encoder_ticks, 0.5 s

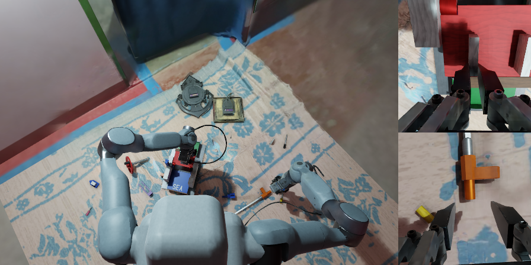R joints -43 22 -35 76 -21 24 -47, 251 -441 72, -13 18 -98, 86 51 -2, 41. L joints -14 -75 95 -76 30 -27 44, 429 38 131, -1 -1 -100, 23 97 -1, 9. Camera 48 -24 1555, 35 0 -94, 0 -100 0
1561,2303,1655,2914,1804,2320,1509,41,1886,1191,3132,1186,2394,1745,2548,9

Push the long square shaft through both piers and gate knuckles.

1561,2303,1655,2914,1804,2320,1509,42,1917,1192,3115,1206,2420,1742,2549,0
